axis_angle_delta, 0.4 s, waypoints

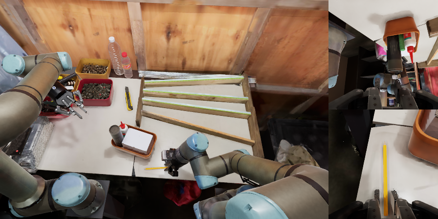R 163 -21 19, -5 37 -93, 99 13 0, 22. L 310 370 245, -48 -78 -41, 85 -53 3, 26. Camera -120 -18 1007, 53 3 -85, 6 -100 1

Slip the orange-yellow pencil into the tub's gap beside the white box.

right position: 0.0 0.0 -0.1; rotation: 0.00 0.85 0.53 0.1; gripper: 0.0
left position: -0.2 1.2 1.2; gripper: 2.6
